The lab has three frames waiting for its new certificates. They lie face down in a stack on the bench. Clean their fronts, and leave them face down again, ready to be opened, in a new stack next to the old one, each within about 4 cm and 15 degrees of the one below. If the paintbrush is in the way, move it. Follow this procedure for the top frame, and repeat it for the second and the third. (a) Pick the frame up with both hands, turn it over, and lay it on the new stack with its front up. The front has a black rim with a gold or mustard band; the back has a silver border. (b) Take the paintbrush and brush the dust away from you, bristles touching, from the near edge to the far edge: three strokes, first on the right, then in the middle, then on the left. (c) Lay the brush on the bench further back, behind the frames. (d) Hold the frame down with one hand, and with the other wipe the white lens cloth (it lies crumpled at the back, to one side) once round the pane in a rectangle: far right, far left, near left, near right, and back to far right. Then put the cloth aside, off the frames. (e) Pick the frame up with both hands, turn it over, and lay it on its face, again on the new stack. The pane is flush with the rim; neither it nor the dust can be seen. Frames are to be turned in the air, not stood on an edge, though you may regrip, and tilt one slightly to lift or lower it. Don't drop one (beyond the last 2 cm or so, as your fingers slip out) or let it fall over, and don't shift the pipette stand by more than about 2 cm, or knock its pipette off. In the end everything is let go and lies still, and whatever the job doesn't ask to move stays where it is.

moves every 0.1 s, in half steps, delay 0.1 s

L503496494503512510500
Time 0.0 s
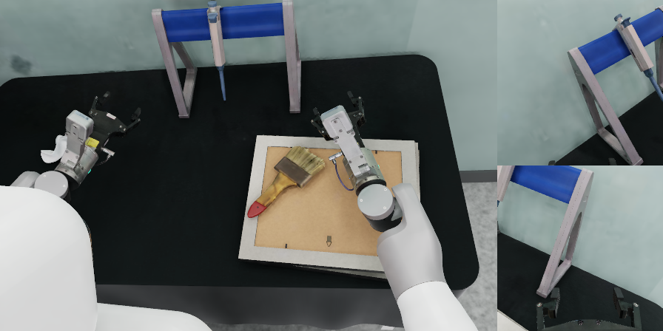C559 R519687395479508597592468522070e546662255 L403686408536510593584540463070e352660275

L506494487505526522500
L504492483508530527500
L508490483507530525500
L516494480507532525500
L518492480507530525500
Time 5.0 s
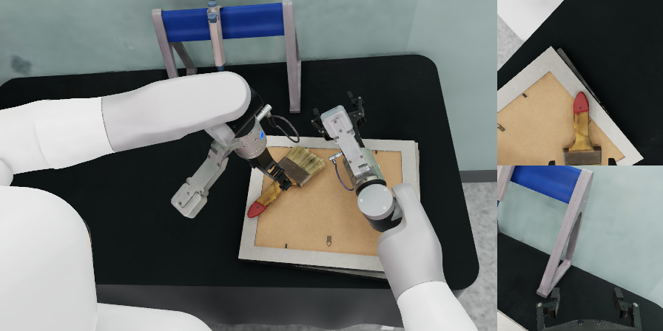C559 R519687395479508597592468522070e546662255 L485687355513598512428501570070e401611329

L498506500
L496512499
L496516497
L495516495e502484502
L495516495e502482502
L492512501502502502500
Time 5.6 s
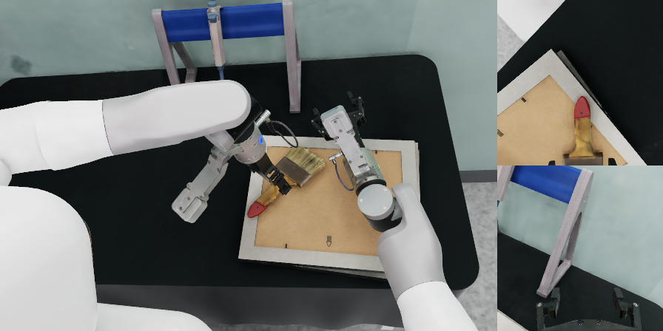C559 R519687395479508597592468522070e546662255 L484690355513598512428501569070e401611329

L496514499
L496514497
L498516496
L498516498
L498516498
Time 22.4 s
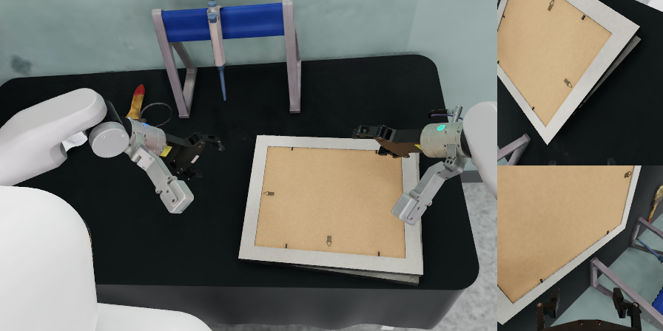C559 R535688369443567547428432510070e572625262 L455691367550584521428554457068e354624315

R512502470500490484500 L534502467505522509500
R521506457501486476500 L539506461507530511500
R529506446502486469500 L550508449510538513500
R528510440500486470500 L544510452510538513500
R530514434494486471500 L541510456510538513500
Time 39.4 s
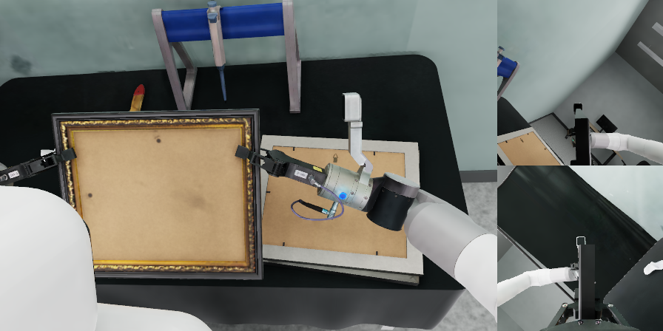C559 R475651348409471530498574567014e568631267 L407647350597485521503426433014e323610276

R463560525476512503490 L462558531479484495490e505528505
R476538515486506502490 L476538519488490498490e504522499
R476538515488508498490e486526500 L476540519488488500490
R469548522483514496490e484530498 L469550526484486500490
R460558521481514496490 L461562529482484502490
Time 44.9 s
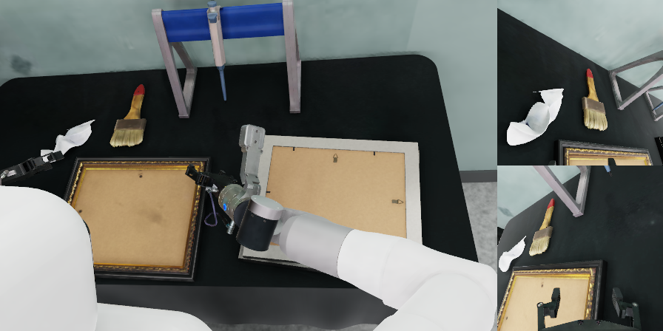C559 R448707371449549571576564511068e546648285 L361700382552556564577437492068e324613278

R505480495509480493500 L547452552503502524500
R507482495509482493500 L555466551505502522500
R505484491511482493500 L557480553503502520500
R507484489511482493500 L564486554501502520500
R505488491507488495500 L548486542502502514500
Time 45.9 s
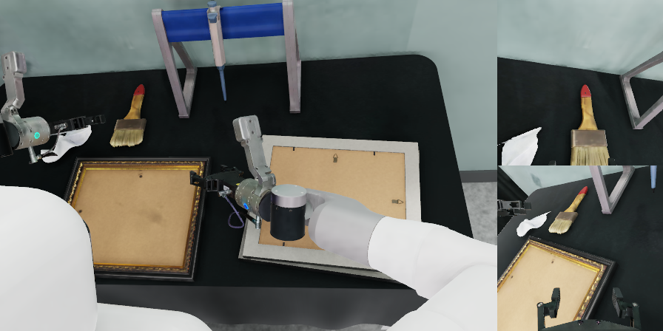C559 R451700367435545561575550543068e554639285 L382695404528571564595470492068e333620295

R510488481509482493500 L542516545501500524500
R516488482509480491500 L561516547501502524500e558534557
R519486475513476490500 L549526538500500530500e563534552
R524486471515474490500 L541536533500500534500
R518492480509484493500 L528528516499502522500
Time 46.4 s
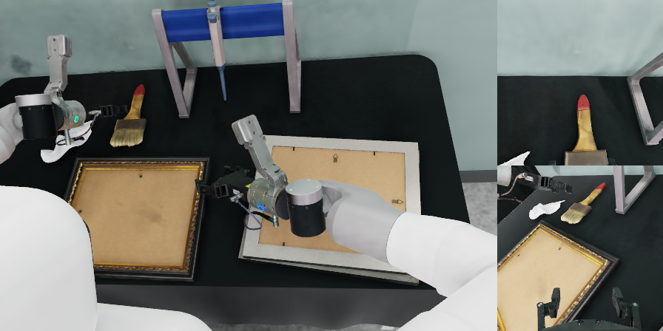C559 R455697361428545553569539561068e559634283 L391700414509576564600494492068e344626306

R518492480509484493500 L515508506501502506500
R516492472511480493500
R523494477509484493500e518488482
R516494480507486495500
R512494482505490495500
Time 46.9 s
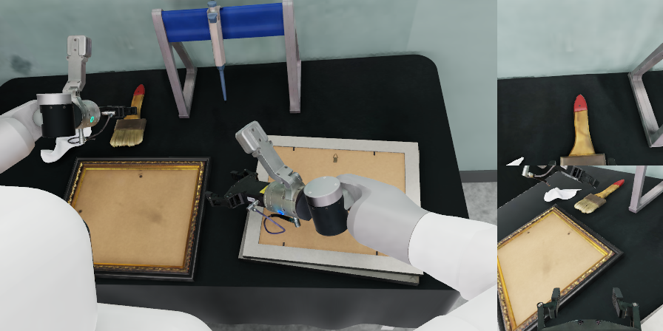C559 R460696356423546545560529574068e564629280 L393702416505577564600500492068e349627310

R510496485503492496500
R508496487504492498500
R508496487504492498500
R506496487504492498500
R507496489504492498500
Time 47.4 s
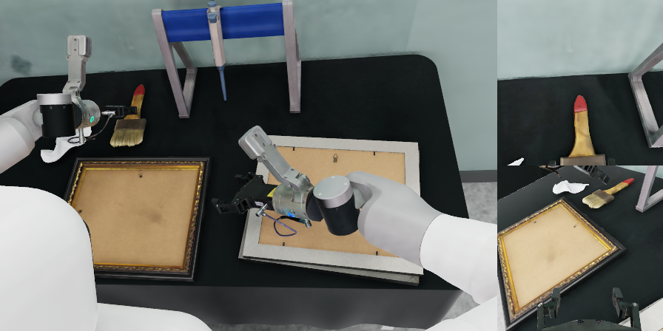C559 R462695352421547540555524580068e566627278 L393702416505576564600500492068e349627310

R505498491
R501498496
R498498498
R496498499
R496498499
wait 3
L503502526
L507504552
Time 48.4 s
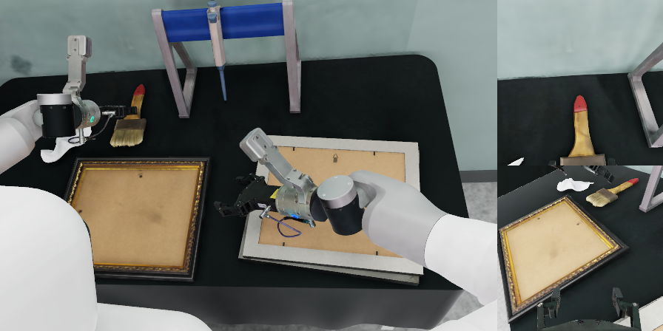C559 R463695351421547539553523581068e566626277 L393702417506576564600500491068e350628310

L509510565
L508516563
L505532554
L504542548
L502554530
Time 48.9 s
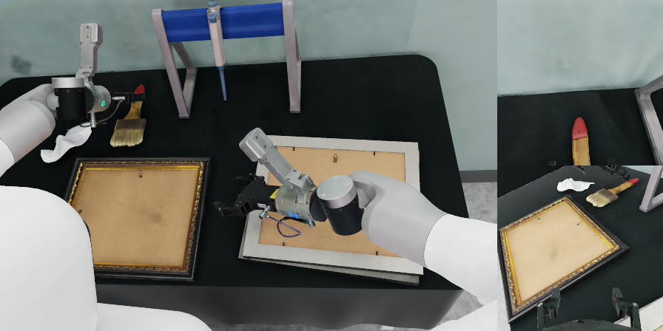C559 R463695351421547539553523581068e566626277 L395708431506576564600499491068e364629318

L502560518
L499548506498498502483
L498528500498498502483
L498508500500500500460
L500502500500500500460
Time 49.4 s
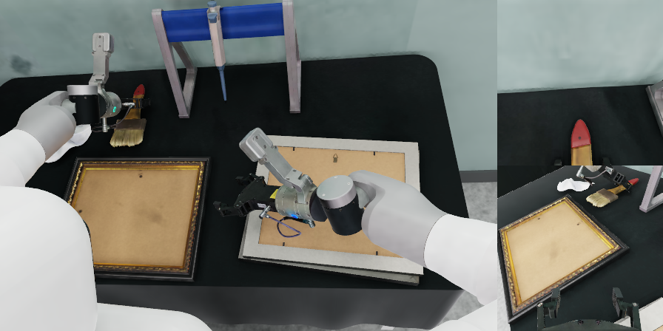C559 R463695351421547539553523581068e566626277 L396718434505576564600500491049e377633321

L500500500500500500460
L498500500500500500465
L498500500500500500465
L498500500500500500465
L503456492510508499490
L508412483522518497490
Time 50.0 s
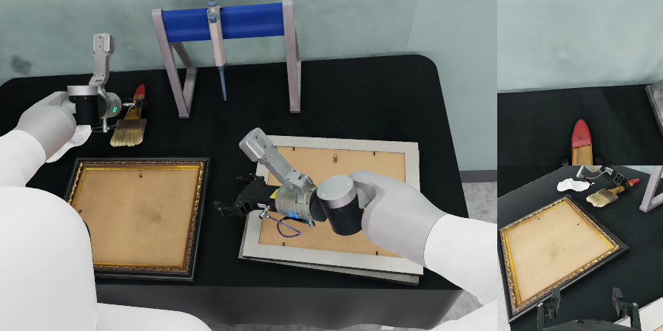C559 R463695351421547539553523581068e566626277 L396717434506576565600500490036e375633320

L515400460526522495490
L526410440526522497490
L523450457514514496490e438500458
L506486483e482508482
hold
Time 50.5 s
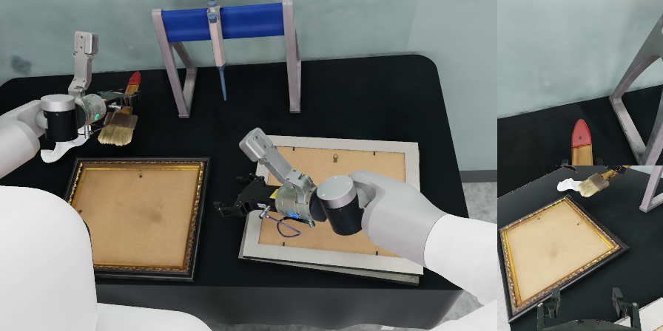C559 R463695351421547539553523581068e566626277 L400699425518563575597501476036e350629311

hold
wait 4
L511484476506502499490
L522470453512506498490
L526466440514510496490
L513482462508506499490
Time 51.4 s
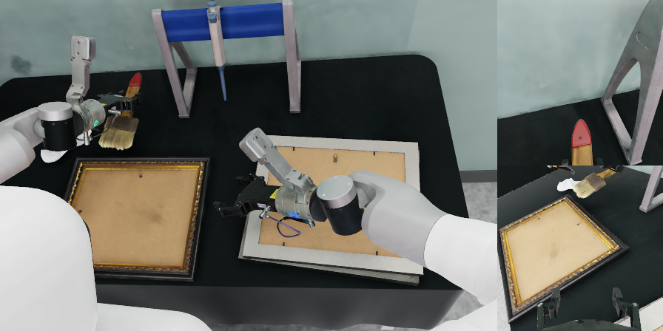C559 R463695351421547539553523581068e566626277 L403694419521559578596501473036e346629307

L513488460508504499490
L523482447510506499490
L527482432510506499490
L525486430510506497490
L527490428510506497490
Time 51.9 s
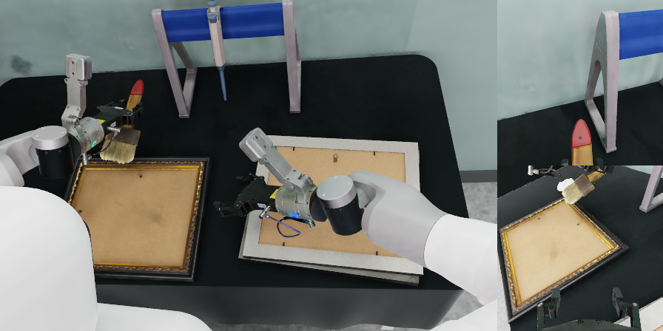C559 R463695351421547539553523581068e566626277 L408688407526551582595501469036e339627299

L525492428508504499490
L527494428508504497490
L527496428508502497490
L525500426506502497490
L518502453e493510481
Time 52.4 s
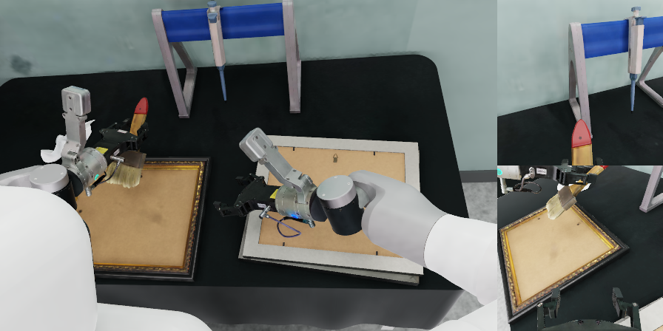C559 R463695351421547539553523581068e566626277 L414685390529543586594502467036e334627293

L514504454504502499490e493512481
L519498443508500499490
L529502426506500497490
L526506424505500495490
L526508424505500495490
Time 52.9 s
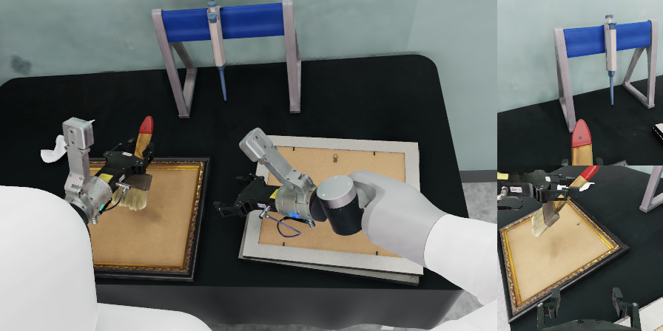C559 R463695351421547539553523581068e566626277 L419684376530537588594502467036e332629288

L524510424506498497490
L529512426506496497490
L530516423505496495490
L528516424505496495490
L525530428507490495490
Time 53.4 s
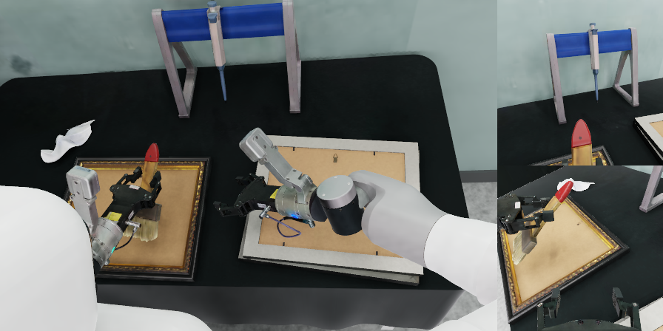C559 R463695351421547539553523581068e566626277 L425685358527529592596502471036e334636285

L523540432509484493490e542582468
L521544443505486495490e541576458
L511548476500492498490
L507550505
L497528541504492499490
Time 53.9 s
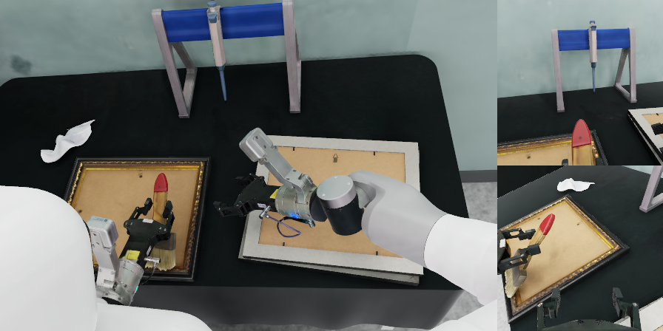C559 R463695351421547539553523581068e566626277 L429694347520523595598500480036e342650280

L490508562504486499490e525528489
L487494570506484499490e526530486
L485498569504482498490
L487498570506482499490
L489494570506484499490
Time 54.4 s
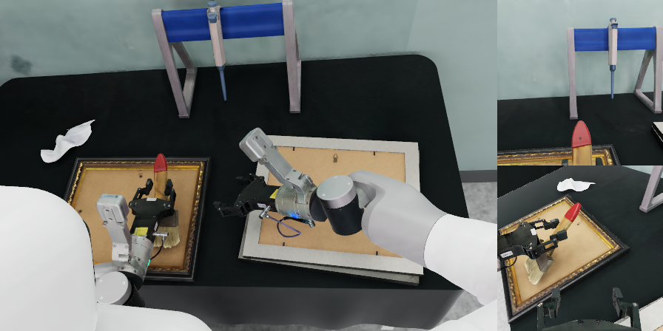C559 R463695351421547539553523581068e566626277 L426696362508519598600500492036e348656279

L489494570506482499490e542532499
L489492572506482501490e548536494
L488500566504482499490
L488498566506482499490
L489494572506482501490
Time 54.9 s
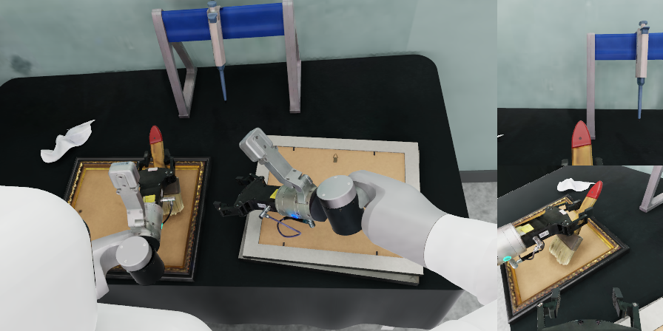C559 R463695351421547539553523581068e566626277 L423695379493514599600500507036e359662282

L489494570506482501490e558522513
L489492570506482501490e564522510
L487498568504480499490
L489496568506482501490
L491492572508482501490
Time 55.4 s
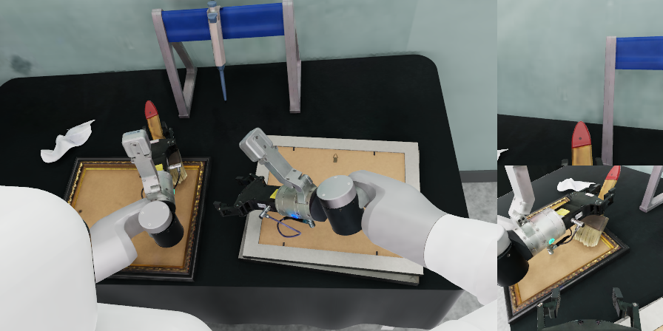C559 R463695351421547539553523581068e566626277 L420694397478510597597500522036e373665287

L491494574506480501490e581498536
L493492569506482501490e583492536
L493474509498504500490
L492454457492526499490
L483468430492526499490
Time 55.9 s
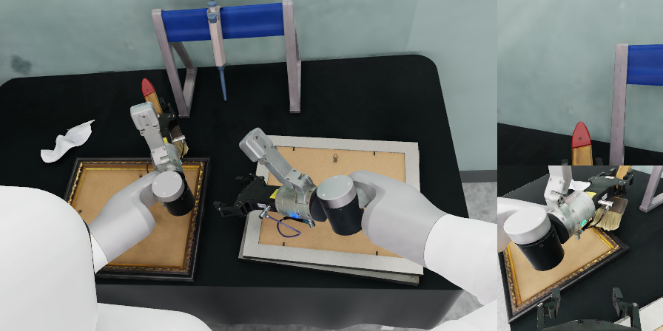C559 R463695351421547539553523581068e566626277 L418690408472508596596501528036e382665292

L484486423494518501490
L488496423496516501490e435500436
L494500450496510501490e464502452
L490506451496508501490
L490502439498510498490
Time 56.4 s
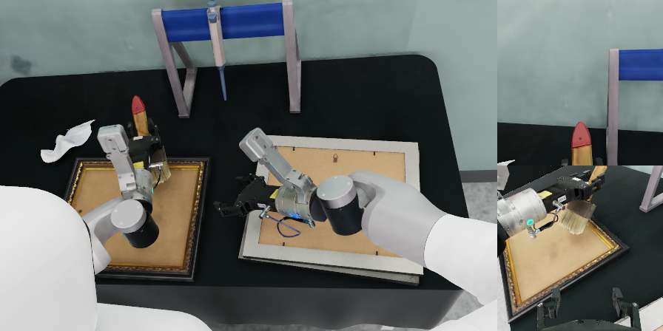C559 R463695351421547539553523581068e566626277 L415686392486512598599501514036e362664279

L486508425496512501490
L493508448496508501490
L493508448496510501490
L492508437496512499490
L488516425494512501490e453474450
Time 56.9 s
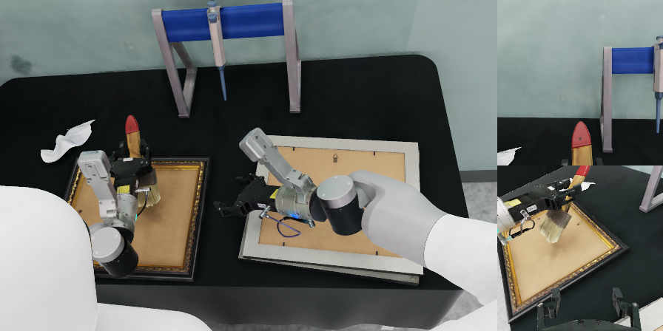C559 R463695351421547539553523581068e566626277 L412687378495514599600501505036e351660270

L494512450496508501490e473484463
L492512451498508500490
L490510439498512500490
L488520425494516501490
L494514450496510501490
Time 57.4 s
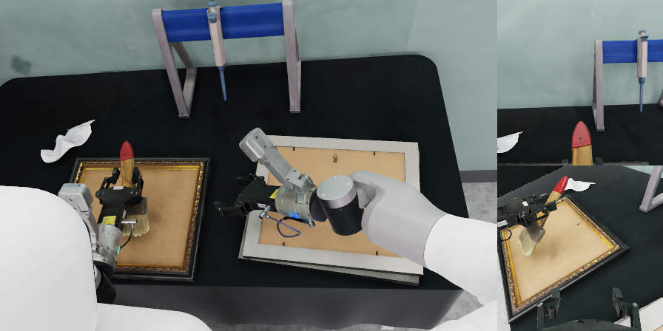C559 R463695351421547539553523581068e566626277 L410690363505517598600501495036e341653262

L494524452494516501490
L494530442492524499490
L489534447490520501490
L493530475496510502490
L499530496
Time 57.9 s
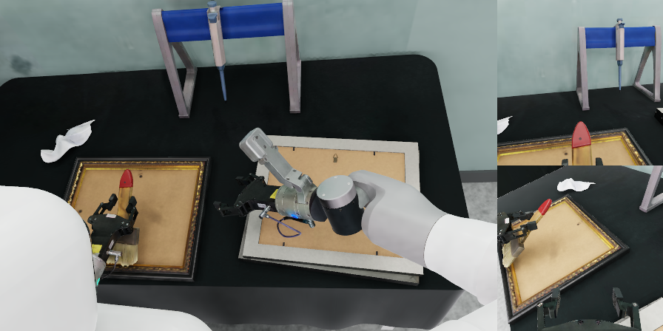C559 R463695351421547539553523581068e566626277 L409695351519522596598500481036e333644259

L502520530
L506502560504500498490
L503492572508498499490
L501494572508498499490
L504494574506500499490
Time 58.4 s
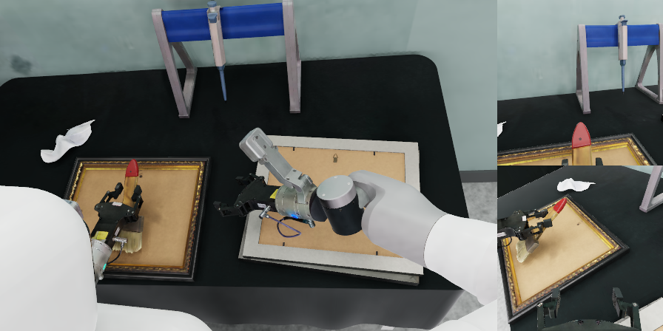C559 R463695351421547539553523581068e566626277 L409698361520520596598500480036e336648262

L502494574506500499490
L504492574506498499490
L504494576506498499490
L503492572506500499490
L501492572506498499490
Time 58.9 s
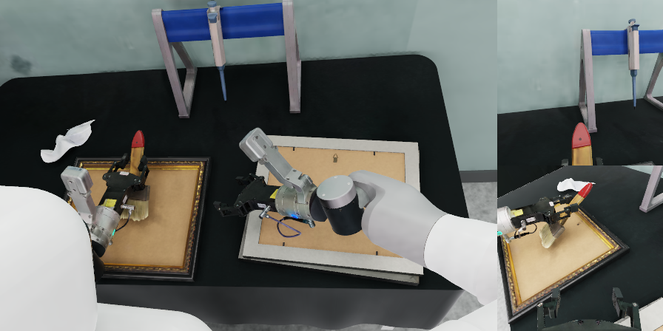C559 R463695351421547539553523581068e566626277 L410697379520515597598500479036e342654269

L504494574506498499490e538526529
L506494574506500497490
L501494572506498499490
L502494574508498499490
L505492572508500499490
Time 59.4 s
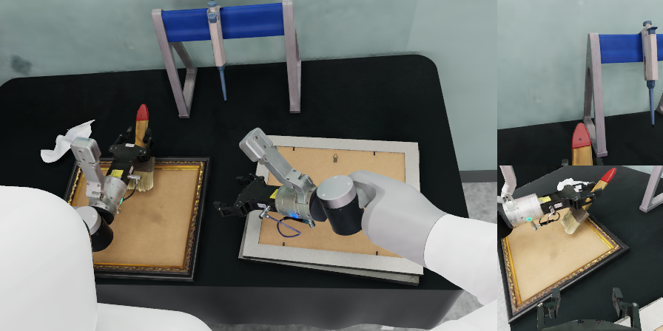C559 R463695351421547539553523581068e566626277 L411696397520510597598500480036e351658277

L504492574506500499490
L504492574506498497490
L503492568506498497490
L504496544
L484474486496498501490
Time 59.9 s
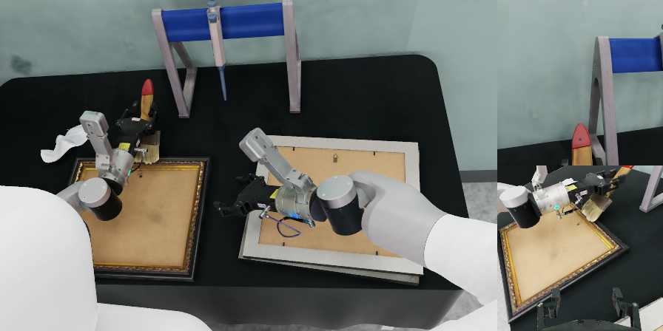C559 R463695351421547539553523581068e566626277 L412695413521506598598500479036e359660286

L472454437490500503490
L477466451
L494490483
hold
hold
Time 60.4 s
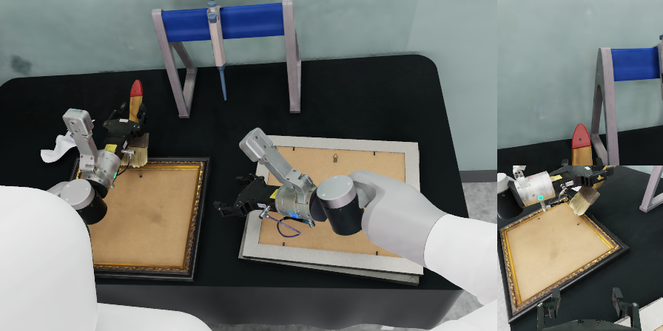C559 R463695351421547539553523581068e566626277 L409689407520509597598500479036e350656281

hold
L490498471
L479498444498500500490
L473500431494500501490
L482500452
L482502452
L476504441498500500490
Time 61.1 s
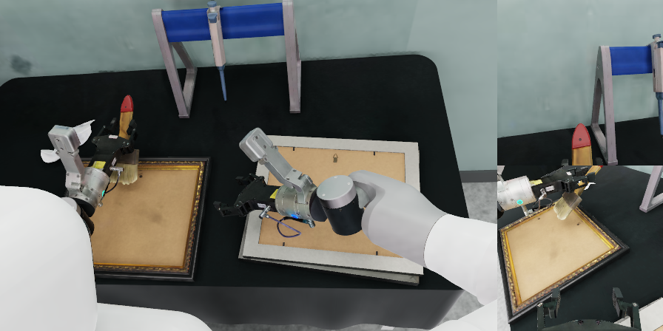C559 R463695351421547539553523581068e566626277 L404688395520512597598500480036e343652274

L473508429496500501490
L482504454
L482506454496500501490
L476506443
L473512429496500502490
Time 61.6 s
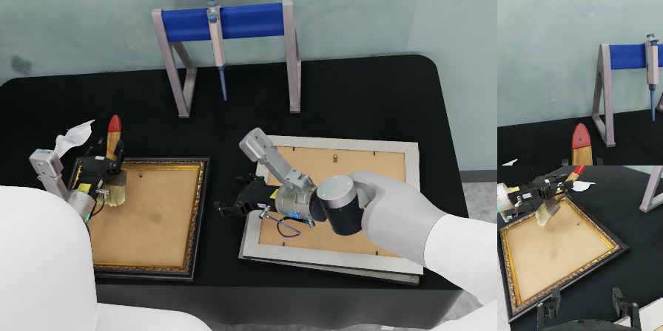C559 R463695351421547539553523581068e566626277 L399689381520514597598500480036e335646267

L484510452
L484510454496502501490
L478512442496500501490
L473518429
L486512451
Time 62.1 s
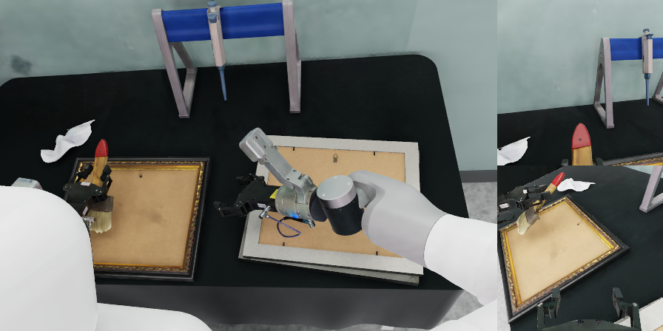C559 R463695351421547539553523581068e566626277 L393691367519516597598500481036e329637261

L486522453492502501490
L481526444492502501490
L475536433490500503490
L484526456494500503490
L496524484
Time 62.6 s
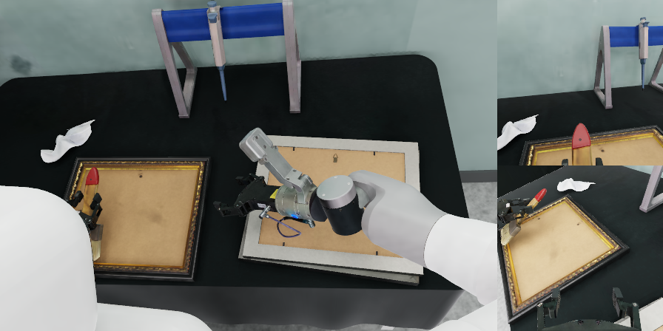C559 R463695351421547539553523581068e566626277 L388697354519522596598500480036e326631259

L500526500
L504520532
L506508562
L504498578
L502496578
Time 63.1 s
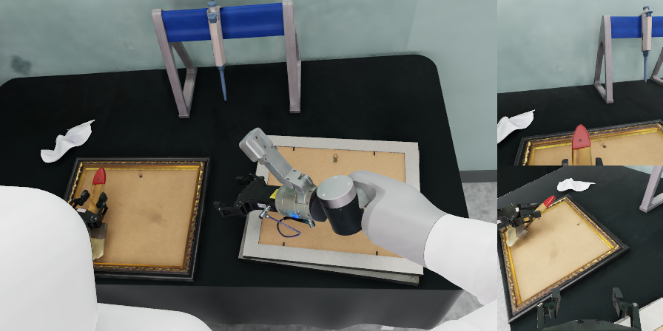C559 R463695351421547539553523581068e566626277 L389702360520523595598500479036e328636259

L502496578
L502496578e526540517
L504496578e529540520
L502498578
L502498578
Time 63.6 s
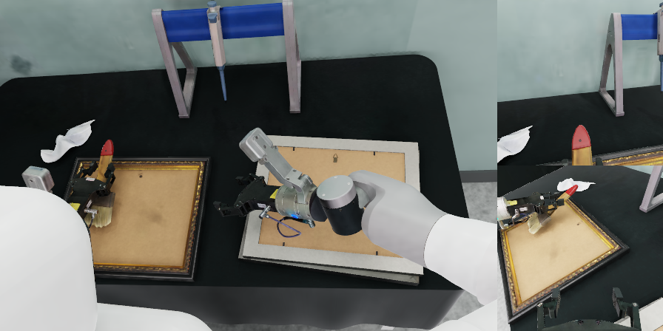C559 R463695351421547539553523581068e566626277 L390702379520523595598500479036e334645264

L502496578
L504496578
L504496578
L504498578
L506498578
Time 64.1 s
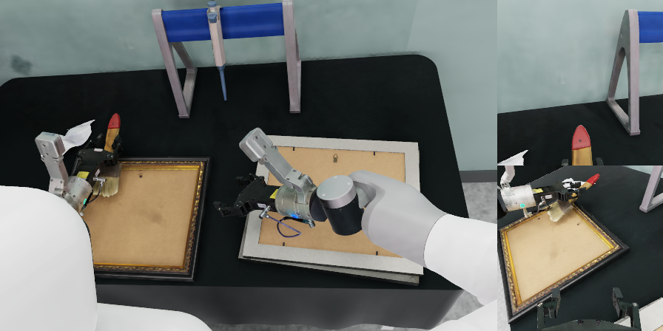C559 R463695351421547539553523581068e566626277 L391702398520523595598500480036e342651274

L506498578
L506498576
L506500576
L508500576
L506468544
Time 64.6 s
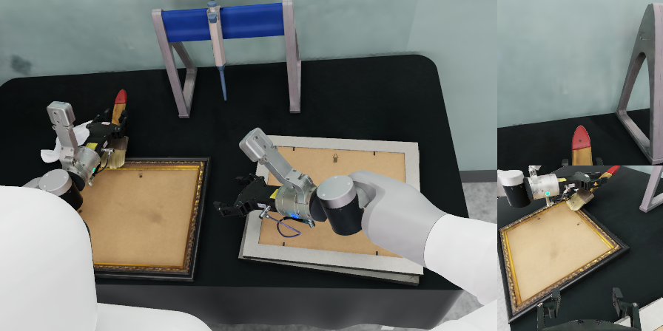C559 R463695351421547539553523581068e566626277 L392703416520522595598500480036e350655285

L501438510
L499446496486498502490
L499472496470494504490
L509482525468494504490
L513488555470494504490
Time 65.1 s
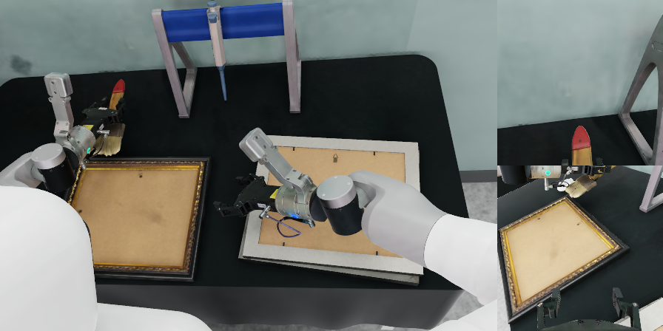C559 R463695351421547539553523581068e566626277 L392696419516538591599499483036e350651290

L512510565474492501490
L514528563480492503490
L515540554482494502490
L513550535488496504490
L505560520494496503490
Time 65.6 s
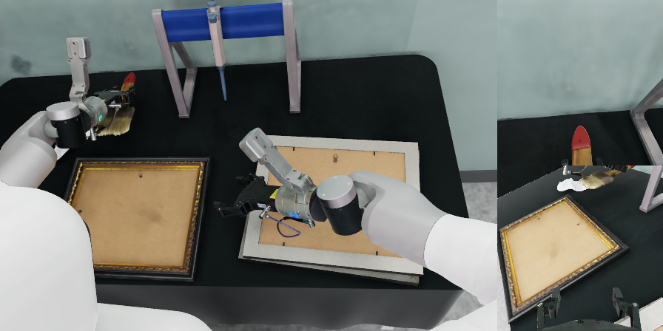C559 R463695351421547539553523581068e566626277 L394702432510556582599498489036e362649304

L503576508494496503490
L502562498496496502490
L503542492
L501526494
L501520496
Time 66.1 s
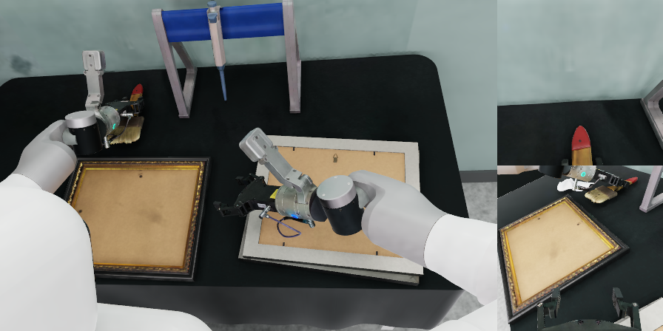C559 R463695351421547539553523581068e566626277 L395715433507558581600499492036e370650308

L502510498500502502521
L502506498498502502521
L502504500498500500519
L500502500500500500505
hold
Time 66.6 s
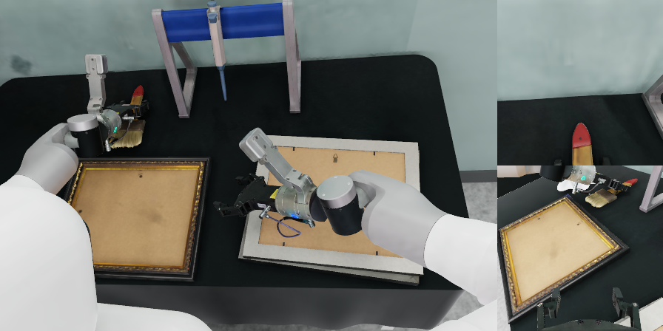C559 R463695351421547539553523581068e566626277 L395717433507559581600500492055e371650308

hold
hold
L501452492500500500514
L498404484500500500514
L497422492502500500509
L498472498e493506491
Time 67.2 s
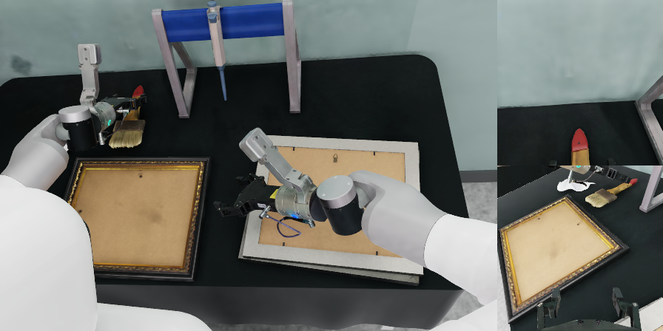C559 R463695351421547539553523581068e566626277 L395707431507559581600500492068e365650305

L499504496e505510493
hold
hold
hold
R474502501507488495500 L488482485494514503500
R448502503513478490500 L474464471488528504500
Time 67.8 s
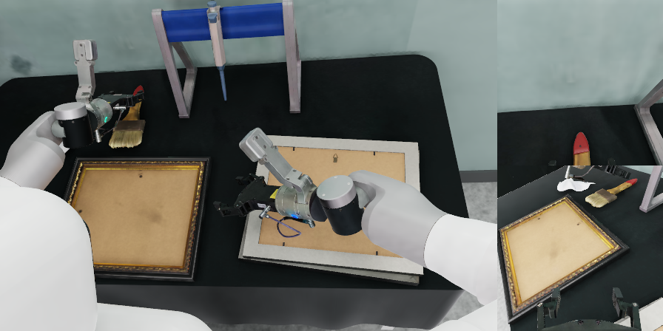C559 R462695351421547538552521583068e566627278 L395705430508560580599500490068e363649304

R444504503513476492500 L443460467489526506500
R454508504511480493500 L435470464491520505500
R462512505509484493500 L436480460493518505500
R462514503509484493500 L436486460493516505500
R464522505507484493500 L434494456493514505500
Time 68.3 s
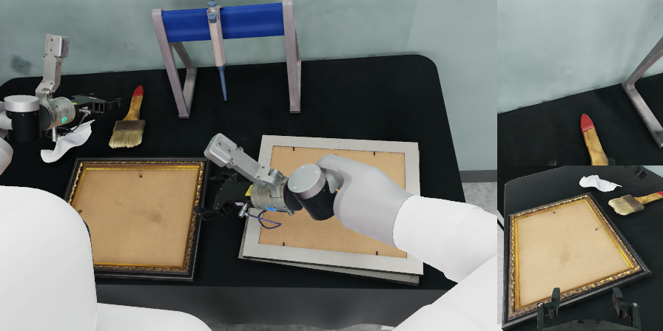C559 R450697351418549528537509592068e559629287 L384698421523567570595500469068e347641299

R464524503507486493500 L432494456493512505500
R470528504507488495500 L434496454493512505500
R476532501505490495500 L434496456495512505500
R480538503505490495500 L434496456495512505500
R484542500504492498500 L434498454495512505500
